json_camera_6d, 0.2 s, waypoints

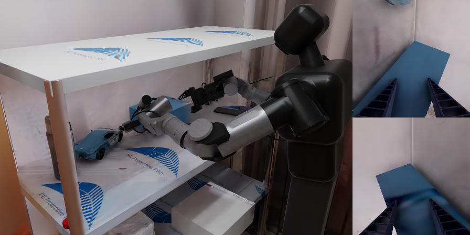R 14 -59 1532, -86 33 39, 37 93 4, 55. L -150 11 1357, -29 12 95, -40 -92 -1, 54. Camera 1027, 0 -93 -38
{"right": {"position": [0.014, -0.059, 1.532], "rotation": [0.345, -0.179, 0.921, 0.370, 0.928, 0.041], "gripper": 0.055}, "left": {"position": [-0.150, 0.011, 1.357], "rotation": [-0.868, 0.385, -0.315, -0.403, -0.915, -0.009], "gripper": 0.054}}

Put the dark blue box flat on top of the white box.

{"right": {"position": [0.024, -0.057, 1.500], "rotation": [0.328, -0.165, 0.930, 0.366, 0.930, 0.036], "gripper": 0.054}, "left": {"position": [-0.130, 0.006, 1.344], "rotation": [-0.873, 0.392, -0.291, -0.408, -0.913, -0.005], "gripper": 0.055}}
